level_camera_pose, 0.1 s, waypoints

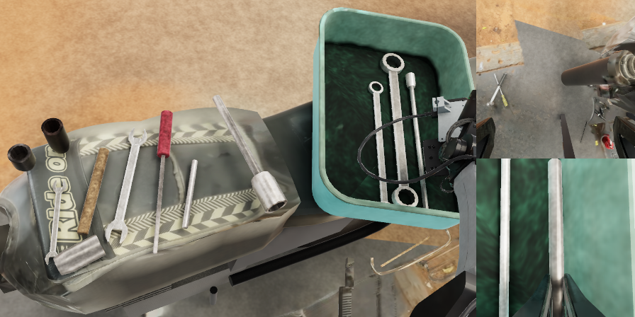R 504 682 397, 46 77 45, 87 -48 -6, 12. L -410 583 119, -13 89 44, 97 1 25, 98. Camera 752, 12 88 46, 99 -13 0
R626671349546577545587452494012 L398646280487589544597501525098

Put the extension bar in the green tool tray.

R626674347547576545587451493000
